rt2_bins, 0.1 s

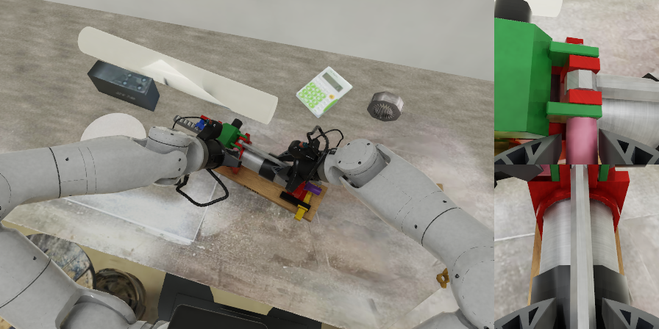R 459 -34 148, 19 67 -71, 96 -28 -1, 27. L 457 93 158, 48 -36 -80, -27 -93 26, 31. Camera 105 -29 965, 38 9 -92, 23 -97 0

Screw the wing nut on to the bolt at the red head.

0 127 123 134 128 128 128 178 125 131 134 128 128 128 168
